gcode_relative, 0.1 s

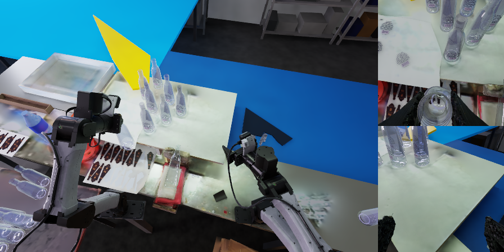R 244 -183 226, 82 49 -31, 51 -86 0, 94. L 249 283 357, 65 -7 -76, -12 -99 -1, 30. Camera -180 -20 960, 57 4 -82, 5 -100 -1

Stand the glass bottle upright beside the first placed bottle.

T1 G91 G1 X-4.2 Y12.4 Z0.4 A0.1 B-0.1 C2.4 S94.0
T2 G91 G1 X-1.4 Y-13.8 Z0.3 A0.0 B0.2 C-3.0 S0.0
